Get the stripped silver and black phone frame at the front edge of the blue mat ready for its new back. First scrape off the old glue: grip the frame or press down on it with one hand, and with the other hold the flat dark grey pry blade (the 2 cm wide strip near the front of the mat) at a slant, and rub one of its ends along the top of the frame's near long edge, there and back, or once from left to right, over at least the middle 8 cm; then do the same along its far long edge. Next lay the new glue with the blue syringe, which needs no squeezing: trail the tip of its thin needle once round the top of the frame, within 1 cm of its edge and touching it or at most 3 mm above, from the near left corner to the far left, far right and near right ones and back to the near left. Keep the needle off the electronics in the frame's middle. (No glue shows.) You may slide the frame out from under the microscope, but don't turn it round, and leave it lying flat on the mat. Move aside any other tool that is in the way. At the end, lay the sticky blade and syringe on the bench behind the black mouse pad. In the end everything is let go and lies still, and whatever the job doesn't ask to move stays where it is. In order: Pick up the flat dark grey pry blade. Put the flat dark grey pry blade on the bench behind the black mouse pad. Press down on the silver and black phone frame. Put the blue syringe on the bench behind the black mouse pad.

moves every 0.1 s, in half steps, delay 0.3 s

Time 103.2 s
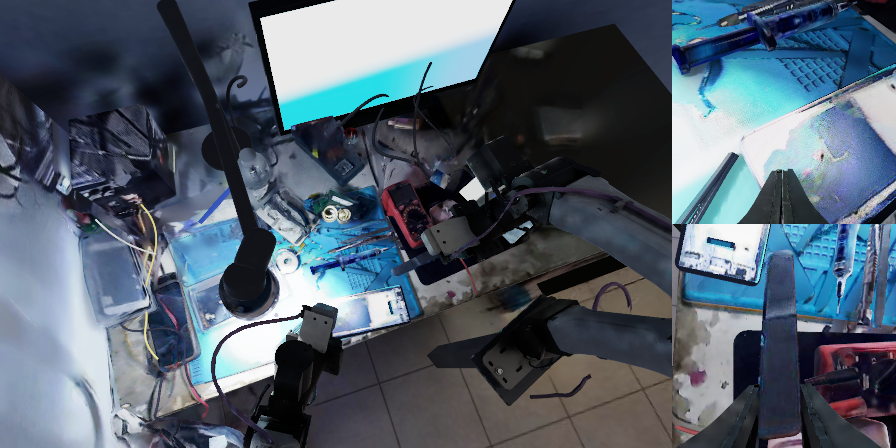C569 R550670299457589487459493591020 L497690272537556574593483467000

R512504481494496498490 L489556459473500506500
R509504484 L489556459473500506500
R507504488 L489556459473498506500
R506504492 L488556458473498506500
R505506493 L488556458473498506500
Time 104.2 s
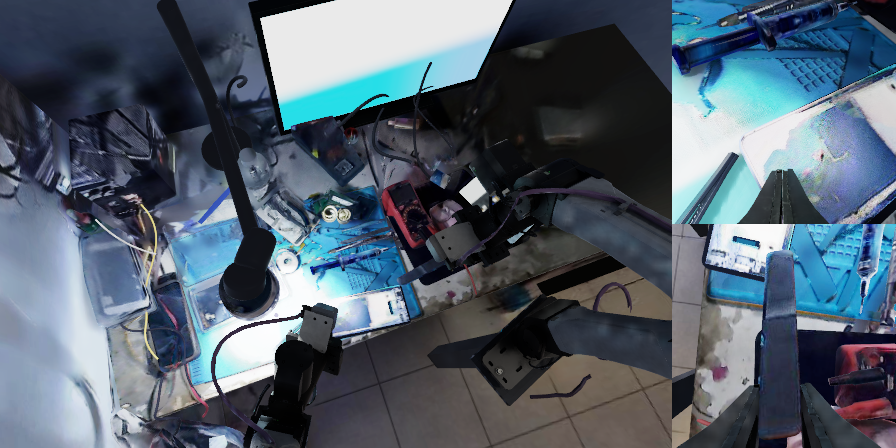C569 R552670295459589483457497590020 L497690272537556574593483467000

R502490531499514506490 L493532475485500505500
R503482560497526512490 L497506492496500500500
R502480566498526514490 L498498499500500500500
R497476579499528517490 L493486495
R496474585500532520490 L489474491
R495476578498528519490 L488470488
R499478584501528518490 L480466474506508507517
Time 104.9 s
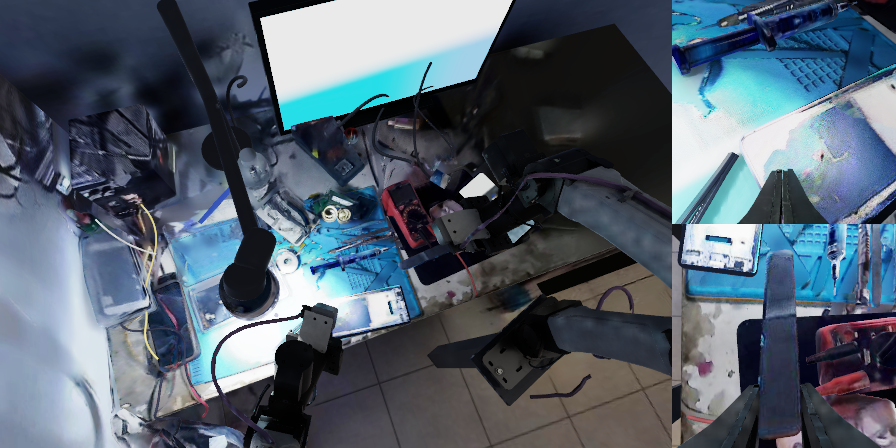C569 R554669302452587487469497595020 L497690272537556574593483467000

R503482590500528520490 L473462467512518512517
R506484589501528518490 L472466464514522513513
R515492593502526516490 L475464466518526514518
R517496594502524516490 L481464468520530515518
R525502600500524515490 L480464465522532516509
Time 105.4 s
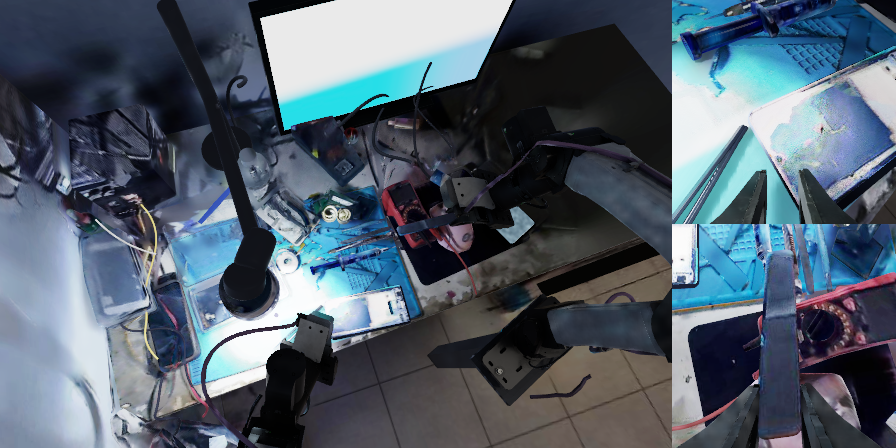C569 R556666317442581496489497599020 L493689266537559572592486464016

R517500579502516512490 L488466477519526512500
R517502577503516512490 L489468480517530505514
R520502580503518512490 L485472479517532501514
R527506596503520514490 L477476473517534496508
R523504579502518510490 L488476477515530495500
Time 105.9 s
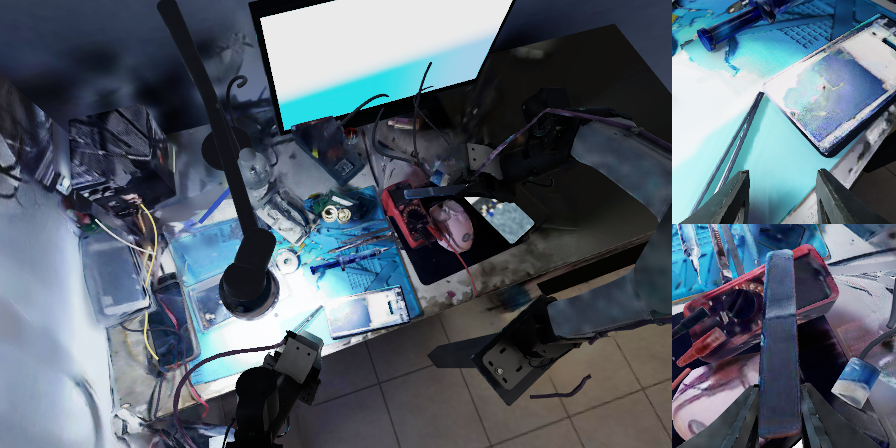C569 R561667331436577503502498600020 L488686260542557571587496452040

R521504578502516510490 L494474478516534494515
R522504581502518512490 L490476478517536492514
R530508598501522513490 L480480474517538492507
R526510576500518511490 L488484482514532493500
R520514576500518511490 L493482482515536491514
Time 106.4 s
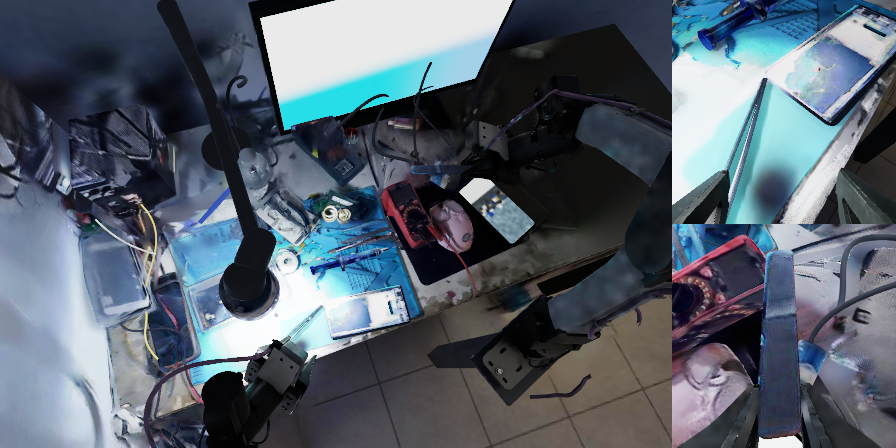C569 R566669344432573510513499599020 L482686257552553567580497440061

R511518581501520513490 L487482479515540491514
R511524596500524515490 L477482477515540489508
R490542585502518512490 L471484470516544487515
R471550574503512508490 L475488461515548485515
R464544559505506504490 L485486459513544484508
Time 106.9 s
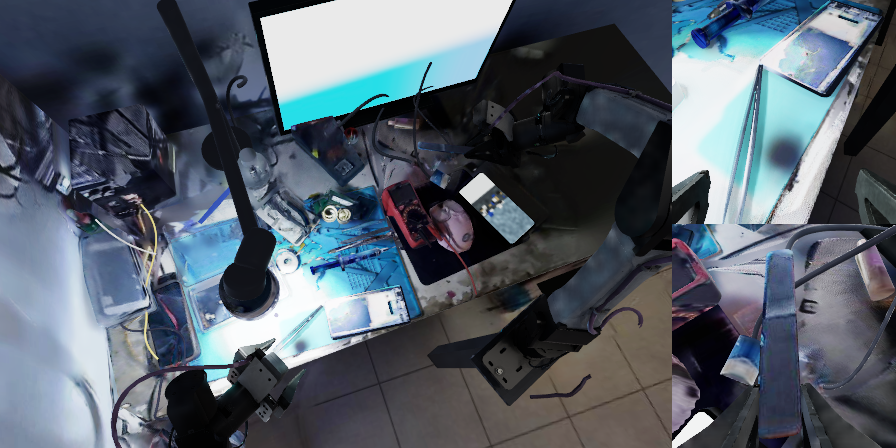C569 R571672356430570516524502597020 L476686254562549561571497430075

R448548550505504504490 L503482462511532485500
R443552547506504502490 L520478463508522486500
R449550543506504502490 L523476473505514487500
R460550533 L514476487505508489500
R473548528 L509476493505504489500
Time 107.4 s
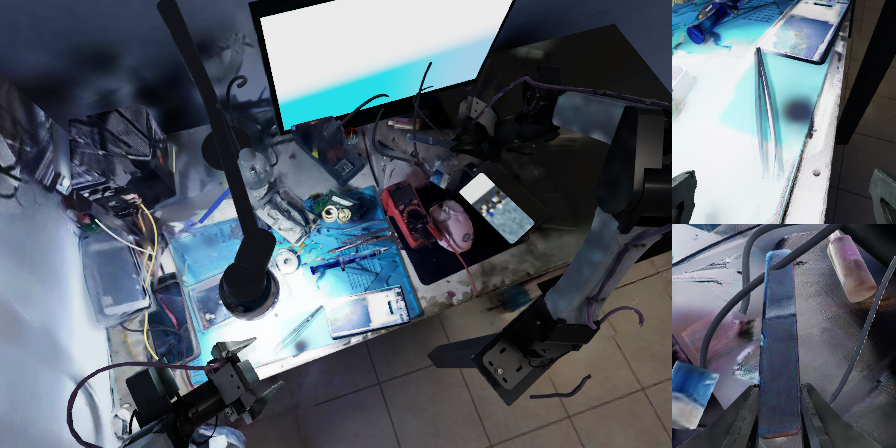C569 R564682365428567519529504596020 L468688251575544549555500417089

R486542522503506499490 L508476497505504489500
R492538518 L504478500504502491500
R496534514 L504482502504502495500
R499530513 L501488503
R500528511 L499492502
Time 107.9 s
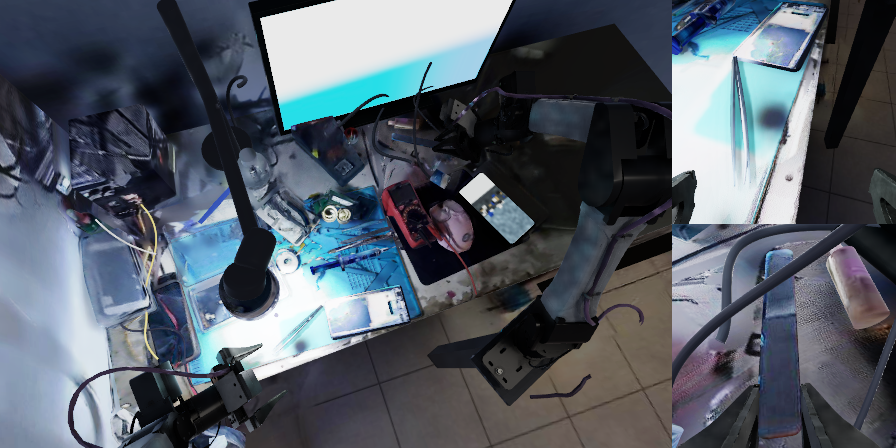C569 R559687368427566520530503595020 L470686249578541547552499415089

R499526508 L497494503
R499526508500502496515 L497496503
R499526506498502495515 L497496503
R499522506498502495512
R499512506
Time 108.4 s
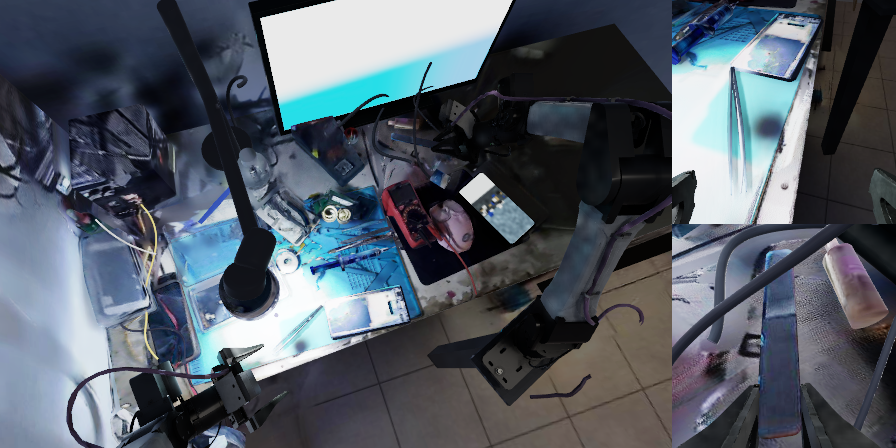C569 R559688369427565521530502595020 L471685249579539547551499414089

R501502507
R501496507
R503484503
R506470502
R509442499
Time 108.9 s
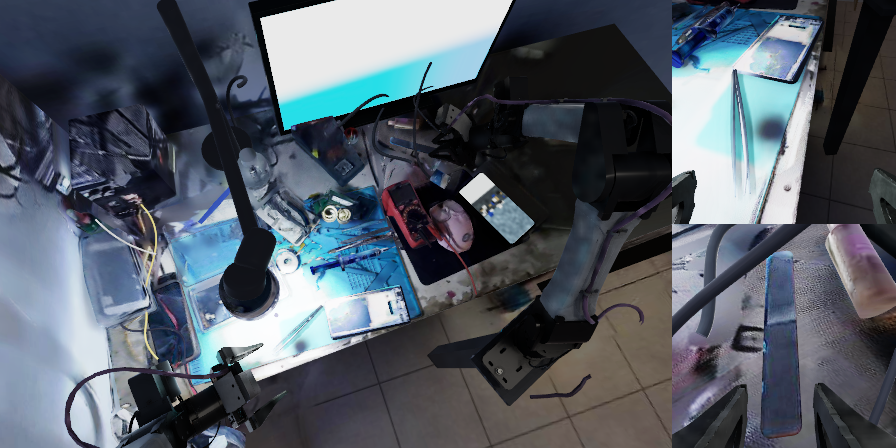C569 R558692369429567521531503595033 L471684249579539547551499414089

R513412501
R515386500
R513396501508498501500
R507398488507496499500
R500406470502494496500
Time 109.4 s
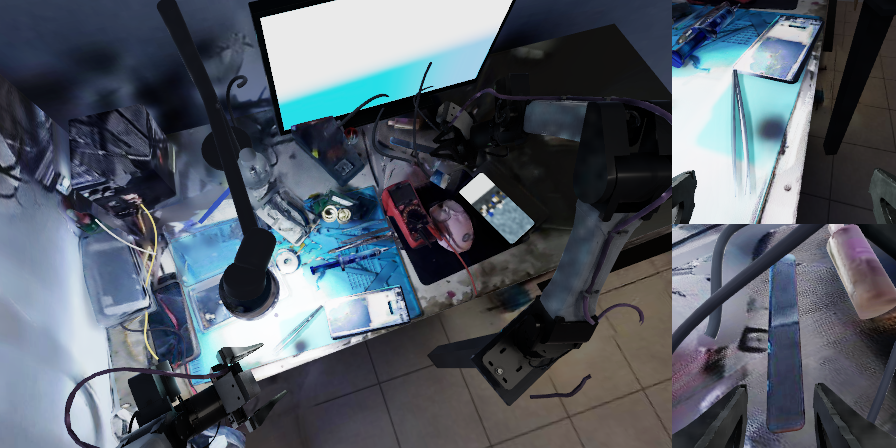C569 R559686369429568519531506595033 L471684249579539547551499414089

R497412466500494496500
R485420453503486482500
R468436437504478471500
R454456420502472464500
R454468415501472461500
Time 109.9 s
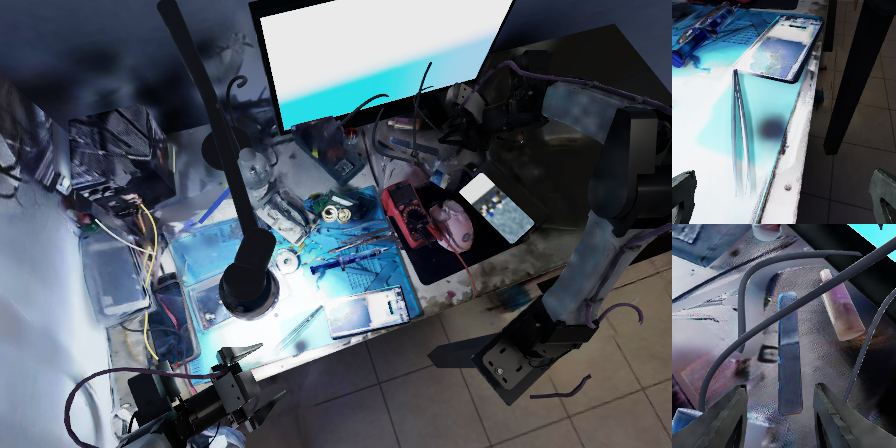C569 R559673367431570520530504595033 L471684249579539547552499414089

R474478433503480468500
R480484430501482466500
R478490423500482463500
R483490432501484468500
R477486427501480468500
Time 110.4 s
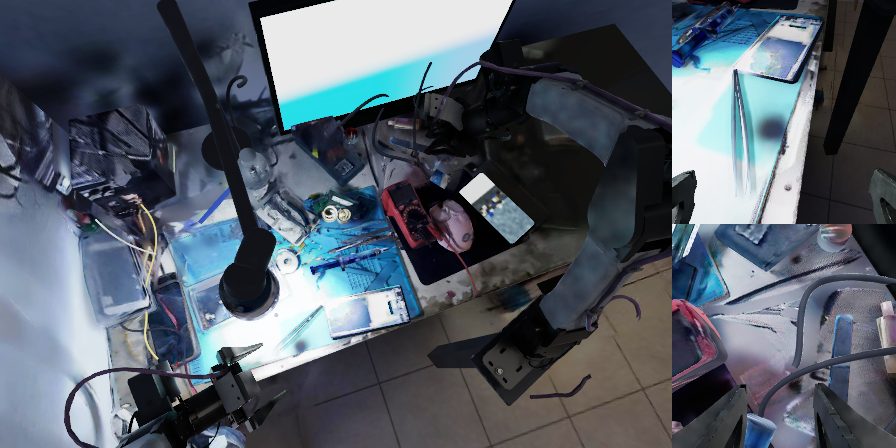C569 R548668354444582510514498599033 L471684249579539547552499414089

R479486426500482465500
R488488436500486470500
R482488429501484468495
R481488427501484466495
R491486440502488470500
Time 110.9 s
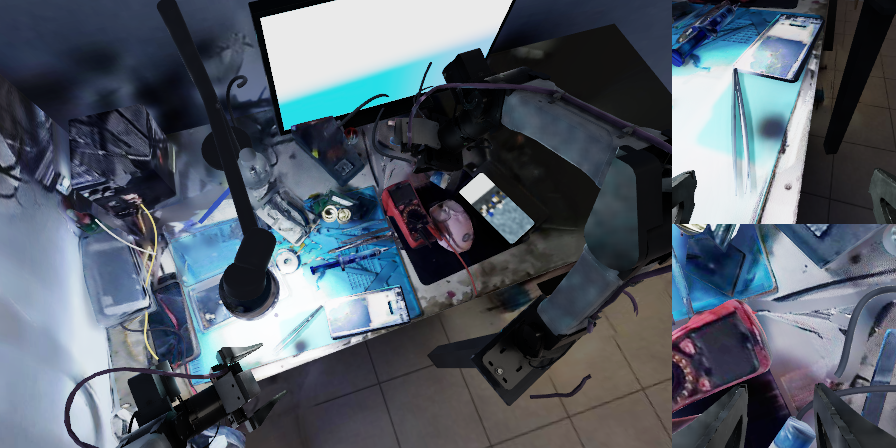C569 R539669342460592503498496600033 L470684249579539547552499414089

R485490433500488474500
R487494434502492475500
R482496429502492475500
R477504421501490477500
R481510418499492476500
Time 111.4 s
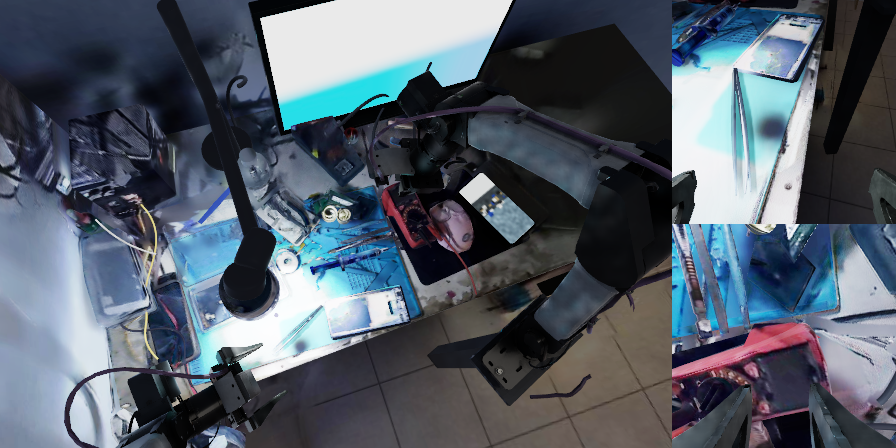C569 R532671331477597499486498599029 L470684249579539547552500414089

R486516420500494474500
R499508445500498480500
R498514449500498480500
R499522447498496480500
R497530445497496477500
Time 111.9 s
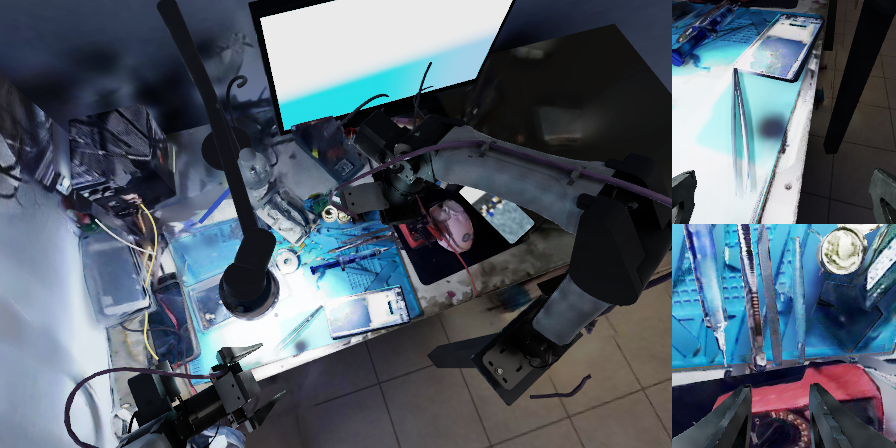C569 R523673315489599499475498597029 L470684249579539547552500414089

R497530445496494479500
R506532461497498481500
R513530475497502486500
R516530483498504490500
R514522488499502493500
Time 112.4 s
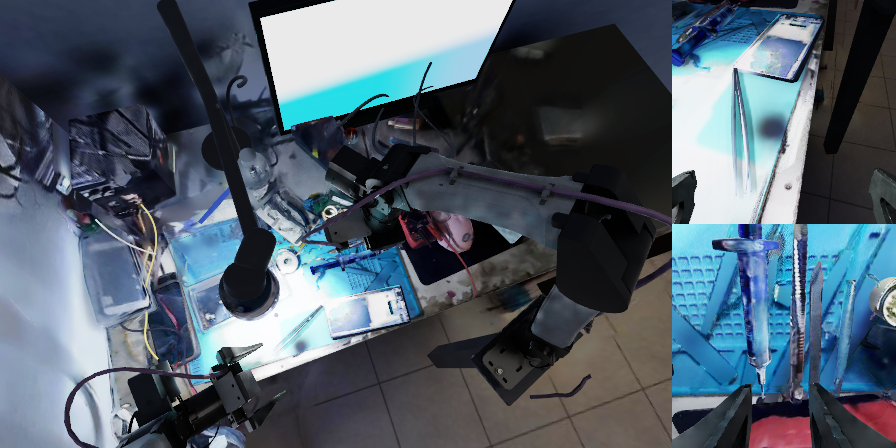C569 R518677307497600499471500596028 L470684249579539547552500414089

R510518491
R508518492
R508522491
R508524491498500495500
R508522491
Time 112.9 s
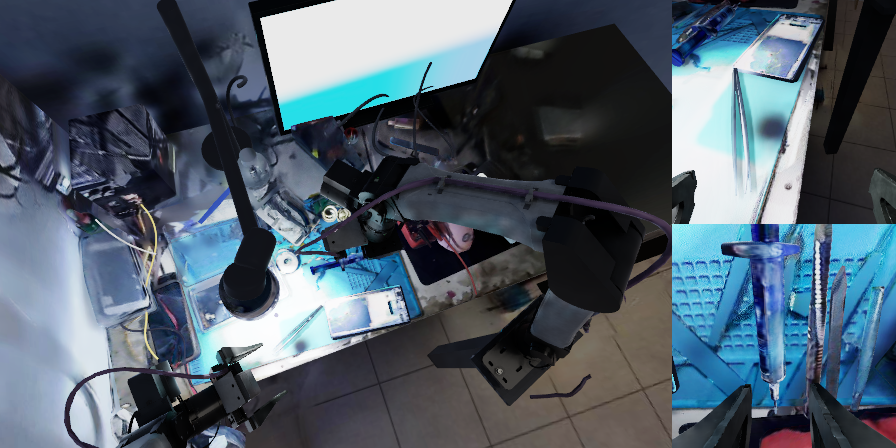C569 R518681305499600498472501596028 L470684249579539547552500414089

R508518492
R510512491
R511508494
R513506495
R514506493498500495500
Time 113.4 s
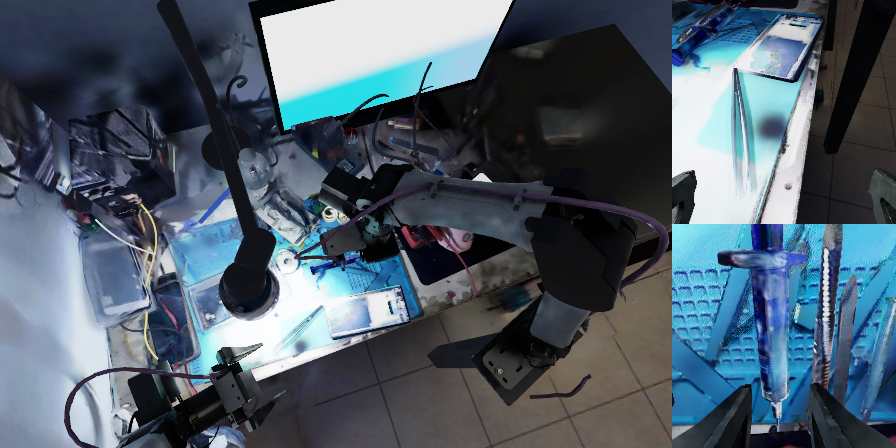C569 R517685304499600499472501596028 L470684249579539547552500414089

R516506494498500495500
R516506494499500493500
R513504495
R508500497
R509500495
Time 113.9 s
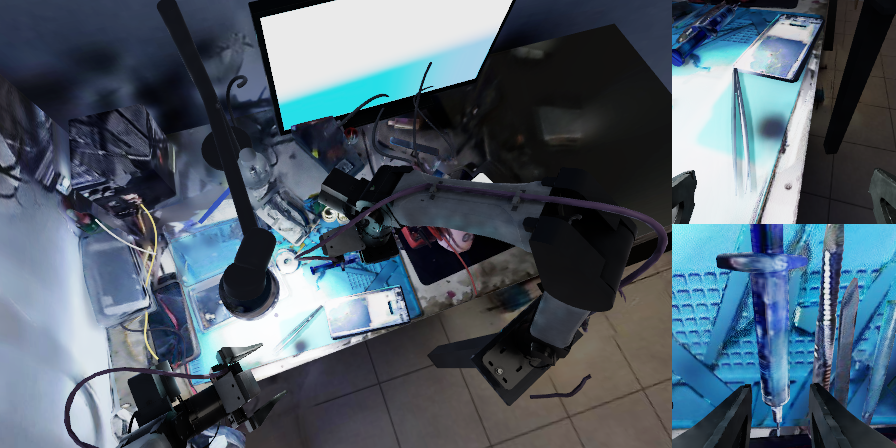C569 R518685304500600498473501596028 L470684249579539547552500414089

R507500494
R506500496
hold
hold
hold
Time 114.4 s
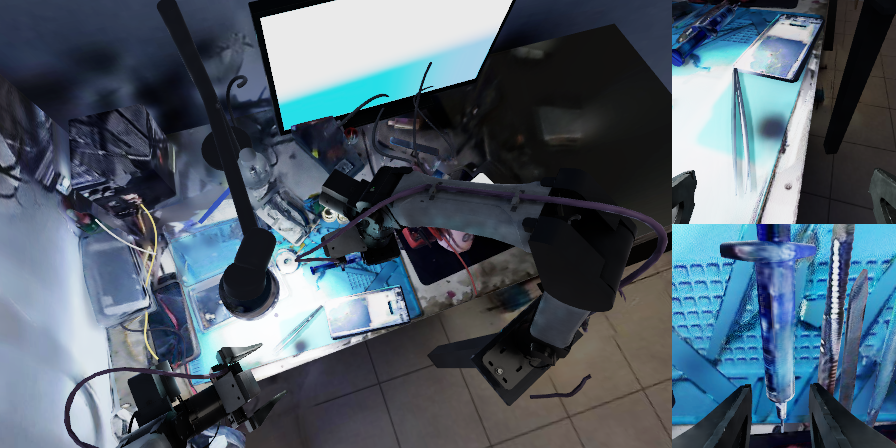C569 R519685304501600498473502596028 L470684249579539547552500414089

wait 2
R500504504
R502510505
R503514508
R502518512
R495518511
R493518512
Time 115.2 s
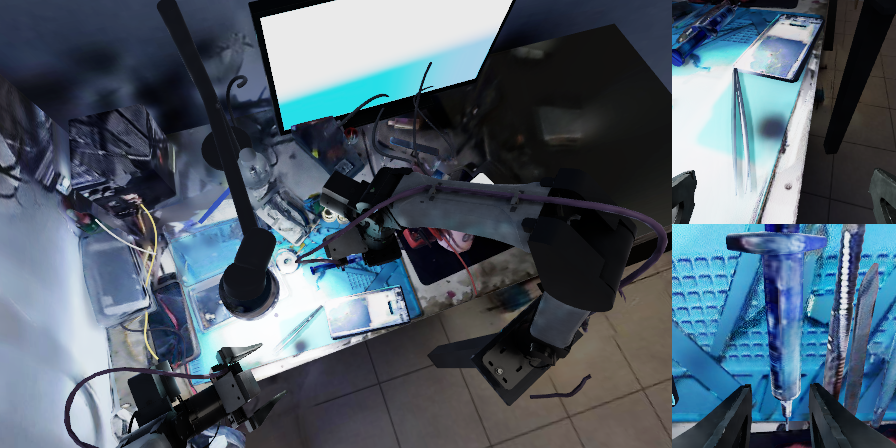C569 R520686303503600497473503596028 L470684249579539547552500414089

R493520512
R493514512
R493514512
R493512512
R493514512
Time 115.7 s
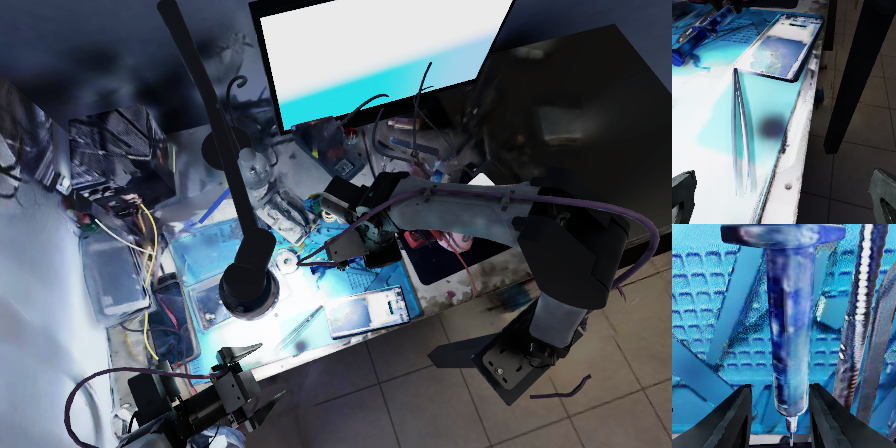C569 R520689303504600497473504596028 L470684249579539547552500414089

R495514511
R493516510
R493514510
R493514512
R493514512
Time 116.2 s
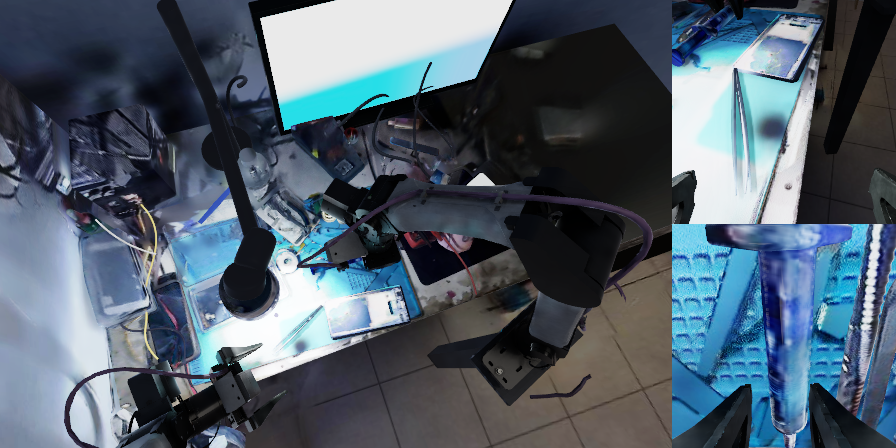C569 R520691303504600497473504596028 L470684249579539547552500414089

R500500500500500500500
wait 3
R501500503500500500472
R501500503500500500472
R501500503500500500484
R501500503500500500484
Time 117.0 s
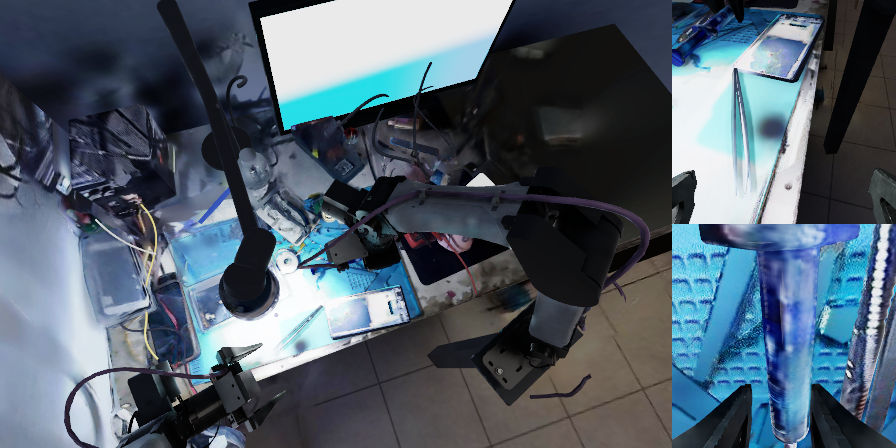C569 R520692303504600498473503596023 L470684249579539547552500414089

R499500502500500500484
R500494500
R500488500
R501474494
R500460489
R502440470
R499420456
R493426466504500506490
R489444485503502508490
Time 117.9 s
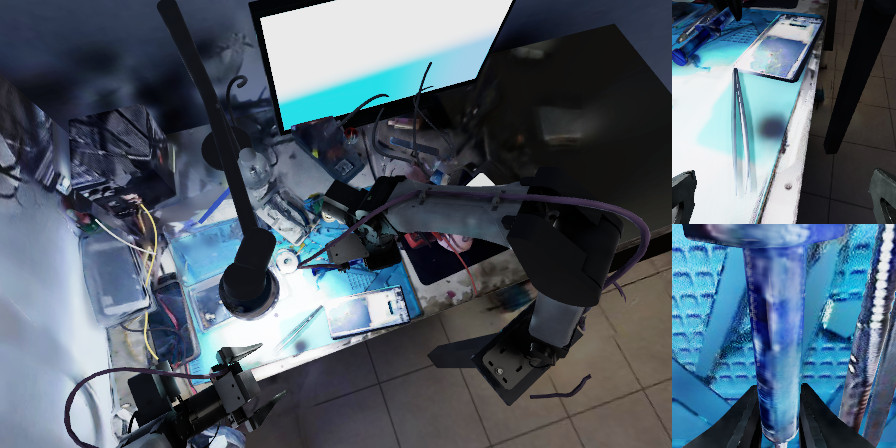C569 R522691301507600496473505596017 L470684249579539547552500414089

R489466500503504508490
R490476504501504507490
R487476505503502508490
R486476507503502508490
R486478507503502508490
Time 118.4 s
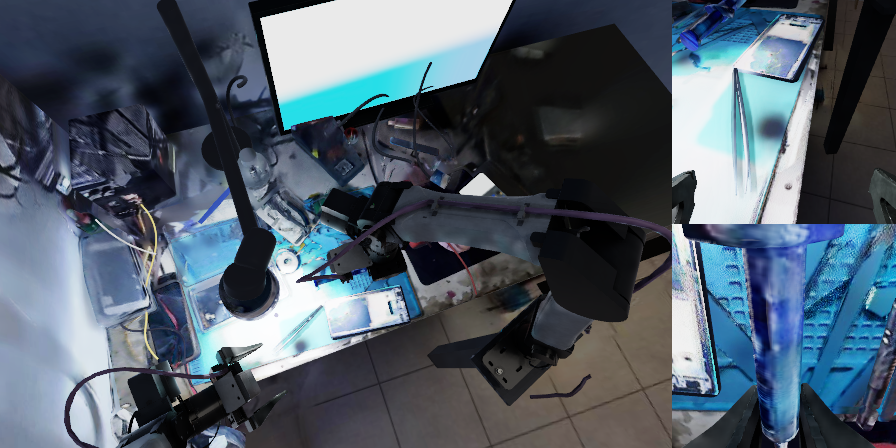C569 R522685296508600496472506596017 L470684249579539547552500414089

R489480506503502508490
R493488501
R497496501
hold
hold
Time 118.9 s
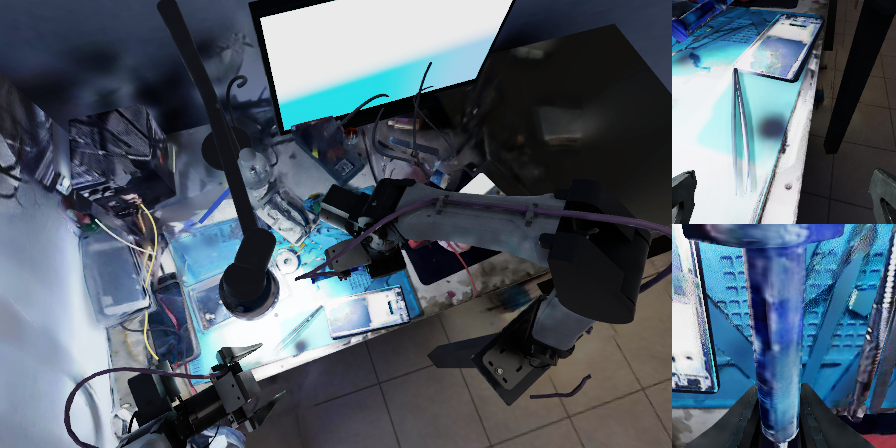C569 R521682297505600498472503596017 L470684249579539547552500414089

hold
R488498486499512508490
R480494476497524518490
R471492466496534524490
R467490460495540528490
R462492458494542530490
R459494459495544533490
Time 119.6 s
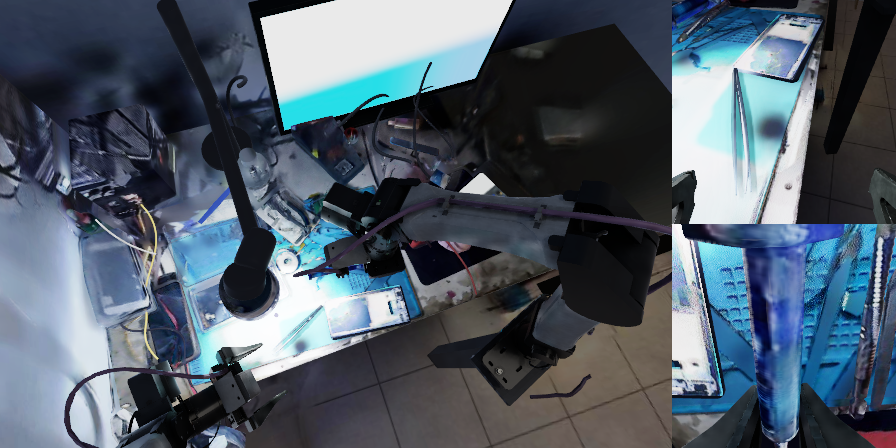C569 R520681296498600497482502598017 L470684249579539547552500414089

R458496460495546533490
R455494463494546534490
R451494466496546535490
R451494468496548535490
R448494469495548537490
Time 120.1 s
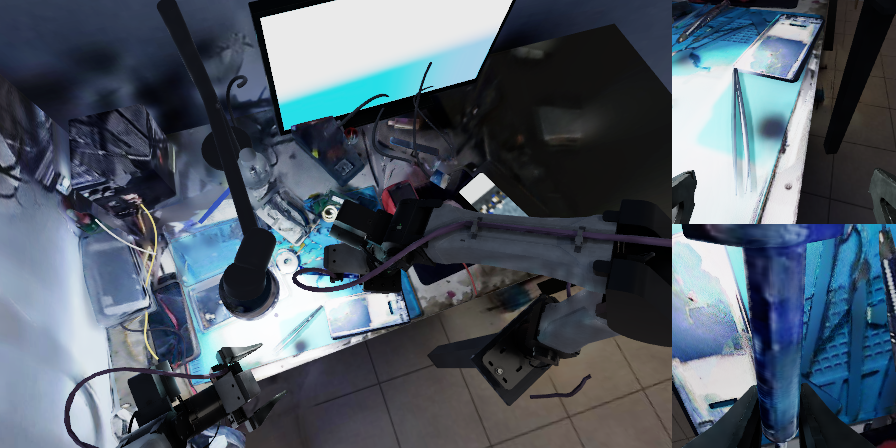C569 R516679288484599497505504600017 L470684249579539547552500414089

R445492470497548538490
R443494471497550538490
R441492475499550539490
R440494479501552539490
R441492481501552539490
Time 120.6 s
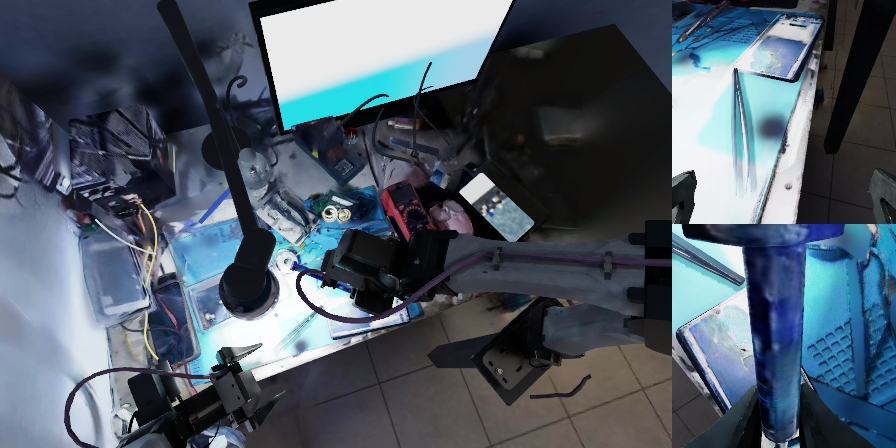C569 R509678279465594501532511594017 L470684249579539547552500414089

R440490483502554540490
R439486485502554542490
R442488488502554542490
R446492494502556542490
R457504508501546529490
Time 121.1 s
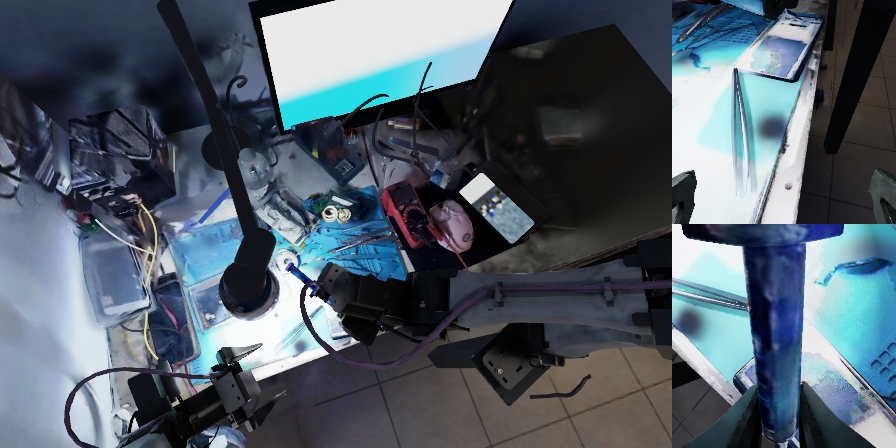C569 R501679270451587510553520582017 L470684249579539547552500414089

R468514519502536516490
R476522527502526505490
R477520523504520502490
R474512521503514503490
R475510522501514503490
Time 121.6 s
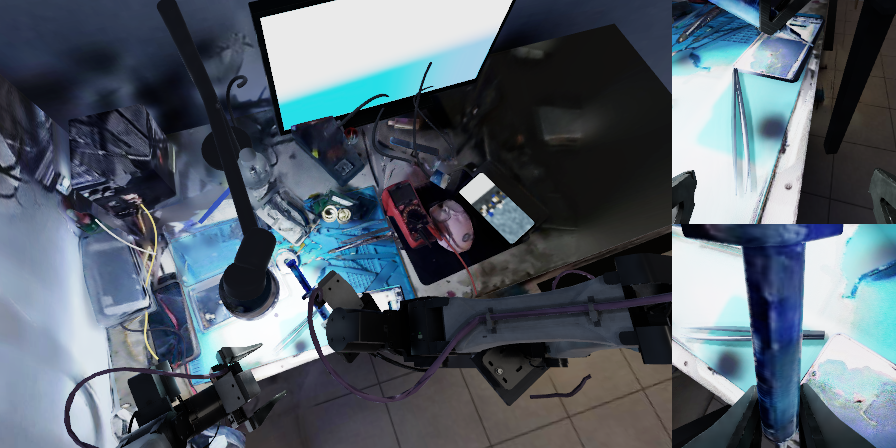C569 R496680268446582520567528569017 L470684249579539547552500414089

R482514523502514501490
R485514520503510499490
R488514517501508498490
R490514518501508498490
R490512513502508501490
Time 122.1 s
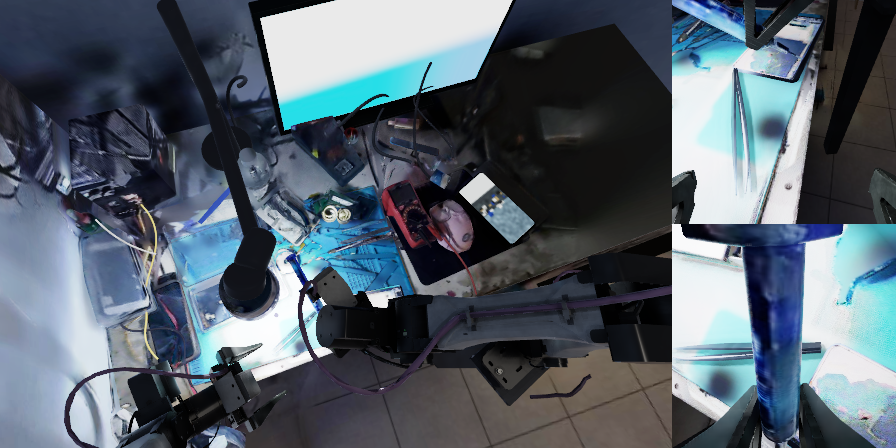C569 R494682270448583521572529564017 L470684249579539547552500414089

R492510509
R491510507
R491508505
R491508505
R491508507
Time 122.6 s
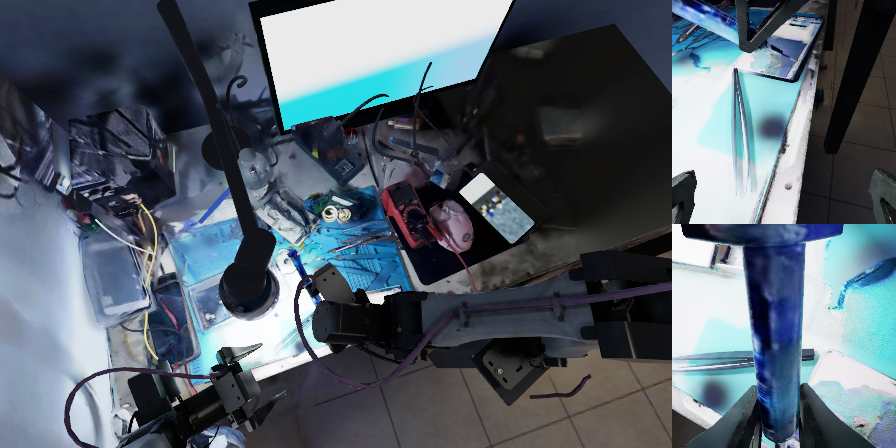C569 R494683271450584522574529561017 L470684249579539547552500414089

R491506507
R491500507
R489494506505500504490
R491492505
R495496502
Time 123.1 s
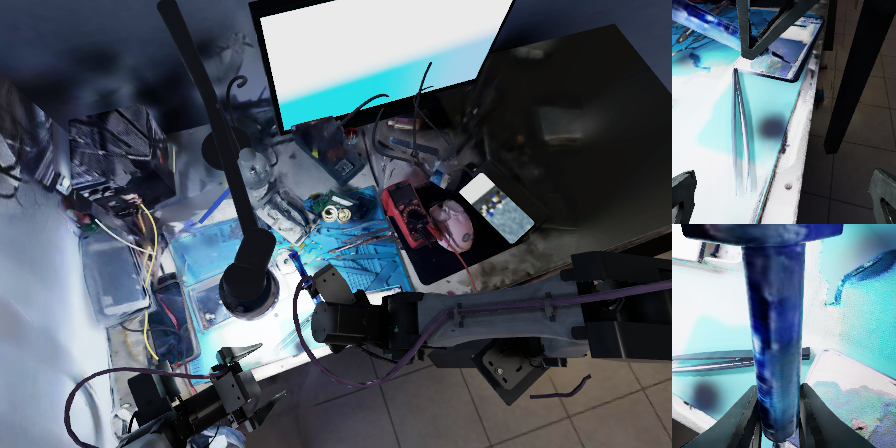C569 R494685272451584522575528561017 L470684249579539547552500414089

hold
hold
hold
hold
R499512491500496496490
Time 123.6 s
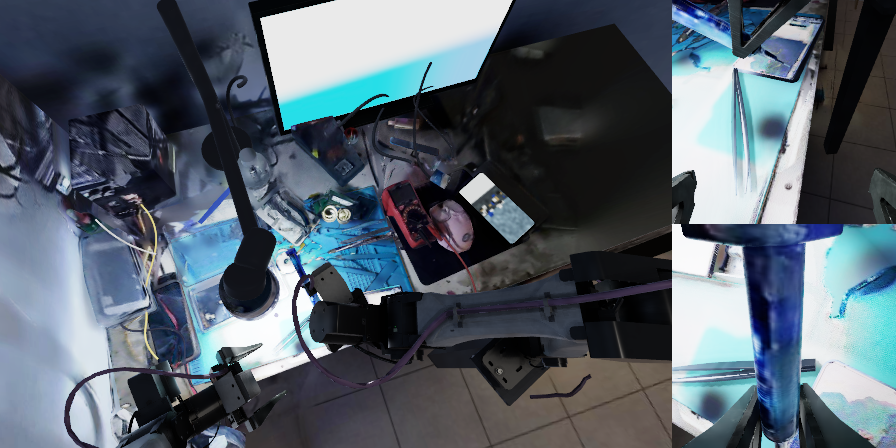C569 R492684272449583524574528560017 L470684249579539547552500414089

R497524481499494493490
R503530482499494491490
R509528484500494489490
R508516497501498494490
R510514507501502494490
R510514524501506494490
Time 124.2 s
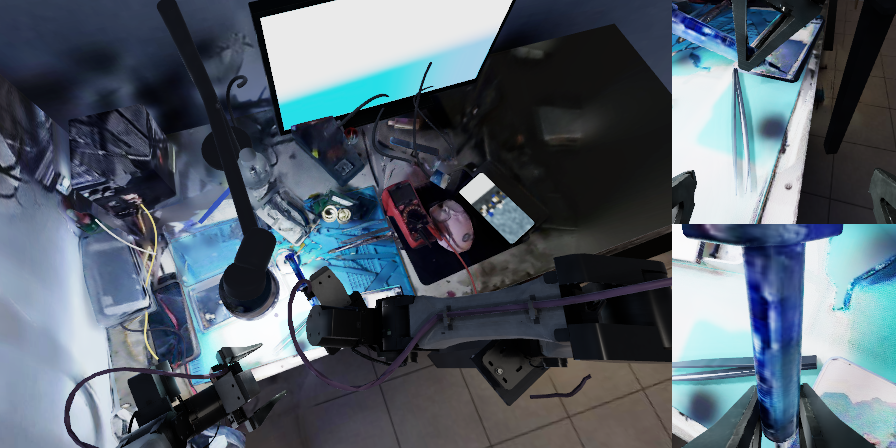C569 R492687271451584523574526561017 L470684249579539547552500414089

R510514539501510494490
R508514553501514494490
R508516558501516494490
R507514555501516494490
R508514553501514494490
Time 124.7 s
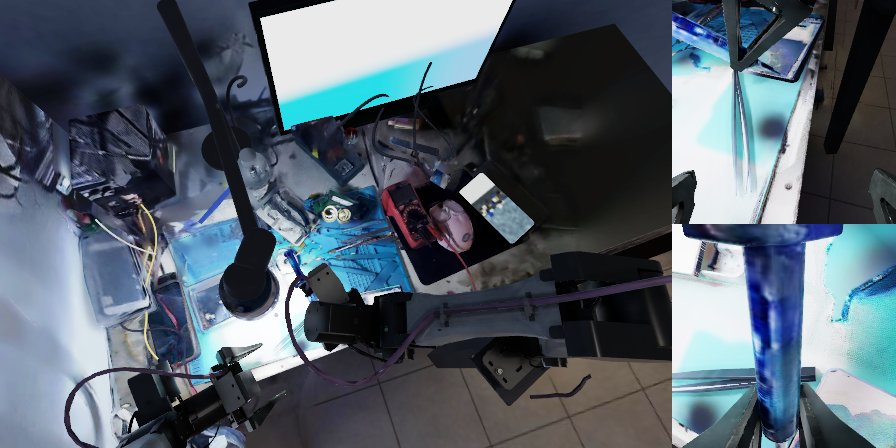C569 R491687275452584525577527558017 L470684249579539547552500414089

R510514554501514494490
R510514554499514493490
R518510534499510493490
R526506515499504493490
R550508504498502490490
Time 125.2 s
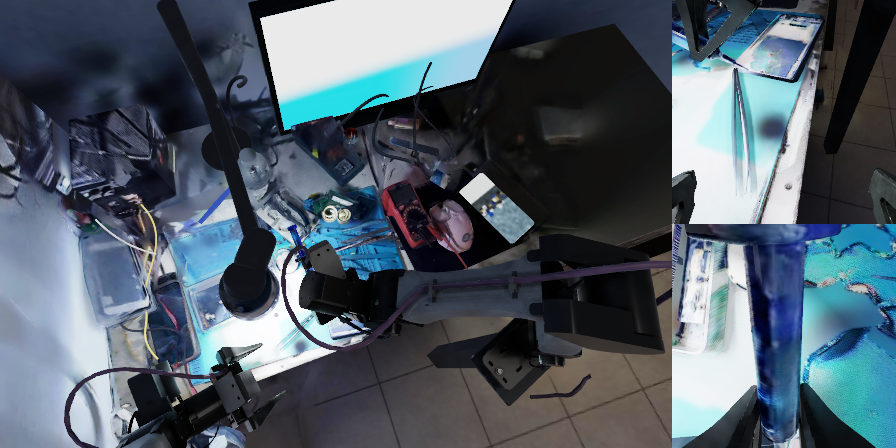C569 R490687285454584530582527551017 L470684249579539547552500414089

R571510506498504490490
R589510510498508488490
R596512510497508488490
R594510509497508488490
R594512509497508488490
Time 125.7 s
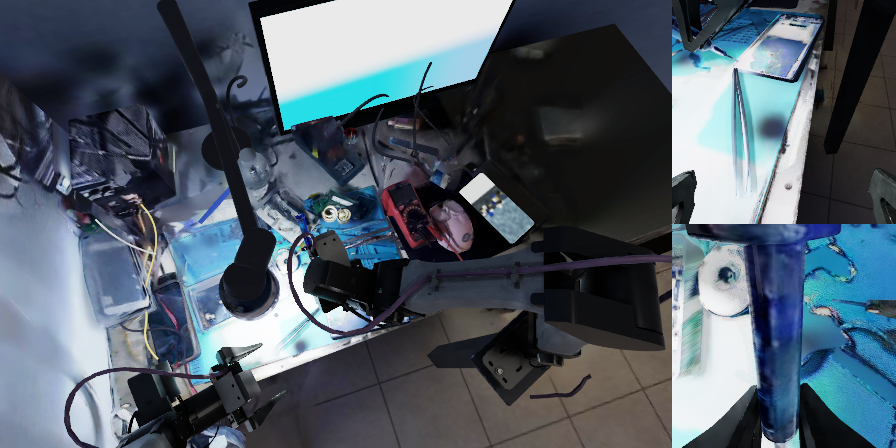C569 R494687290455584532584527547017 L470684249579539547552500414089

R595512508496510490490
R593512507498510490490
R595512508498510490490
R595512508498510490490
R595512508497512492490
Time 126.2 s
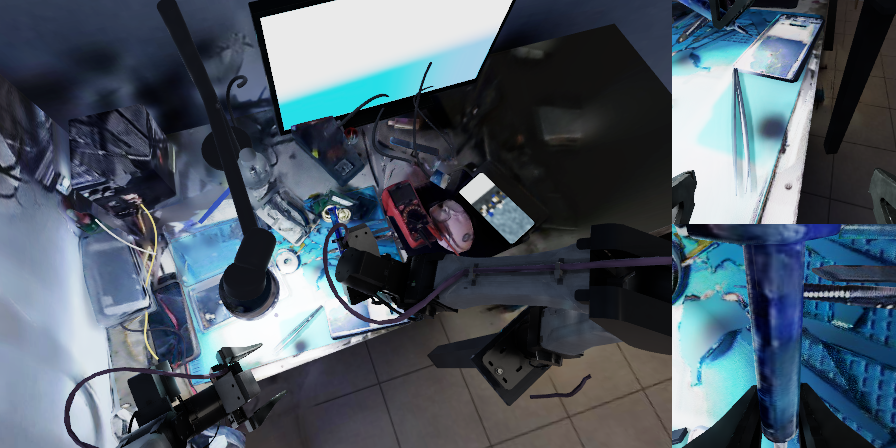C569 R509687294460585535588525540017 L470684249579539547552500414089

R595512506497512492490
R594512503499514493490
R594514503498514495490
R564512492498506495490
R538512483496500494490
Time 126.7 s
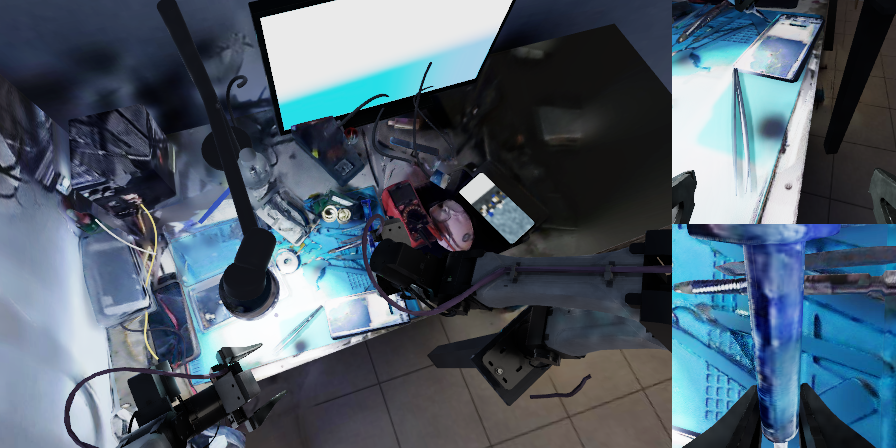C569 R524687297463585538591525532017 L470684249579539547552500414089

R520512463495490496490
R520512448497482497490
R523512436496478498490
R524514432496476498490
R522514433496476498490
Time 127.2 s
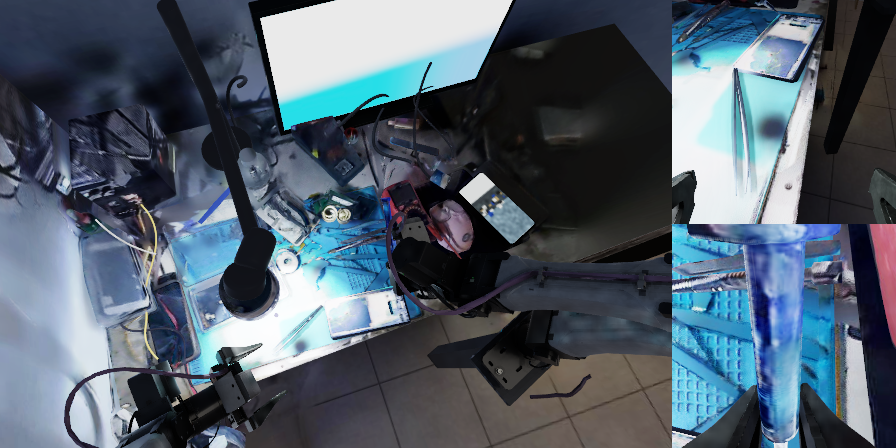C569 R529687295463584539592526531017 L470684249579539547552500414089

R522516433496476498490
R522516433496476498490
R524516434496474498490
R518512458494484498490
R513510479495492496490
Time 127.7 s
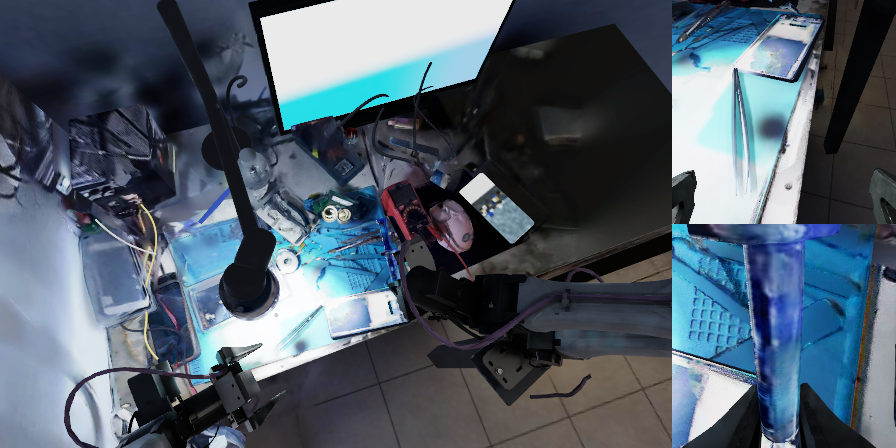C569 R530687284455582534585528545017 L470684249579539547552500414089

R487510486495494491490
R461512479495490487490
R441510475495488487490
R437508473494486489490
R444510474495488491490
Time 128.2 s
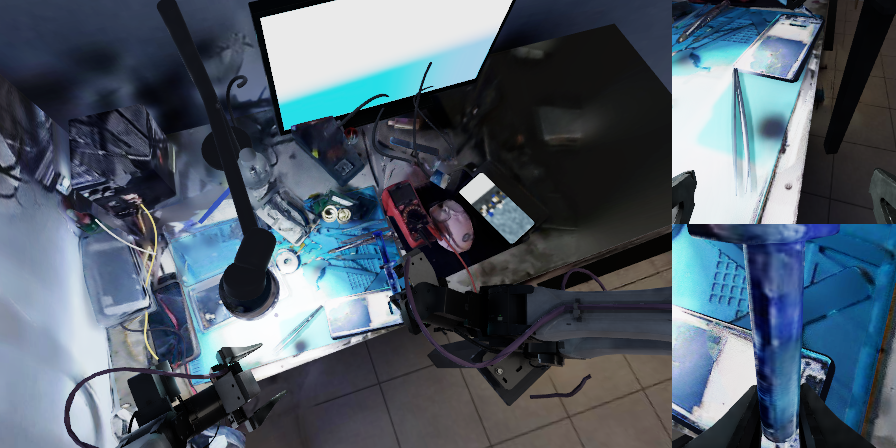C569 R527687280453583531582527551017 L470684249579539547552500414089

R444508474494488493490
R443508471496488494490
R443508471495490496490
R443508471495490496490
R445508472495490496490
